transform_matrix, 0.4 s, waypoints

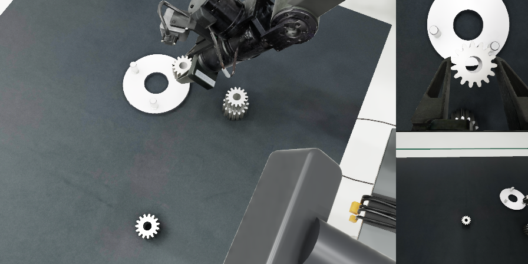R 419 64 95, 60 9 -80, 15 -99 0, 41. Camera 253 363 659, 15 -33 -93, -90 -43 0
matrix: 0.788 0.150 0.597 0.419 0.118 -0.989 0.093 0.064 0.605 -0.003 -0.797 0.095; gripper: 0.041

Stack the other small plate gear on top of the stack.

matrix: 0.785 0.175 0.594 0.358 0.141 -0.985 0.104 0.061 0.603 0.002 -0.798 0.103; gripper: 0.000
